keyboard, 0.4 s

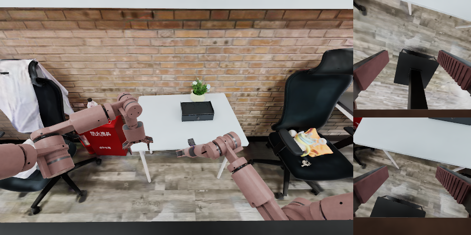R 58 678 459, -17 82 55, 96 0 29, 81. L -189 675 452, 1 100 -3, 96 0 28, 81. Base. Camera 839, 0 69 72, 100 0 0

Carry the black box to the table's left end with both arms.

B 20 -3 -0.5
